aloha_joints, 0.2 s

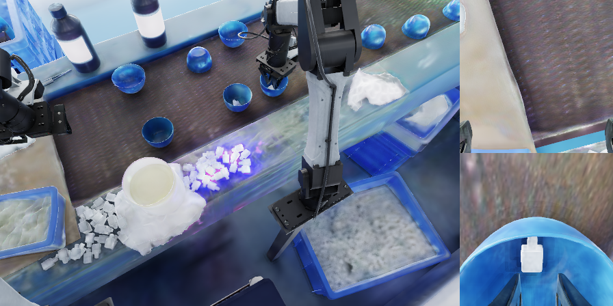R joints -19 122 88 -58 0 56, 367 -438 14, -3 1 -100, -97 -26 3, 27. L joints -17 112 100 -64 0 0, 413 183 139, 23 -7 -97, -29 -96 0, 97. Camera -121 -4 712, 42 -24 -87, -50 -87 0
[-0.297, 1.960, 1.753, -1.117, 0.001, 0.000, 0.99, -0.334, 2.132, 1.535, -1.007, 0.002, 0.973, 0.27]

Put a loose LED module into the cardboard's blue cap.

[-0.297, 1.960, 1.753, -1.117, 0.001, 0.000, 1.00, -0.317, 2.030, 1.590, -1.168, -0.002, 0.918, 0.27]
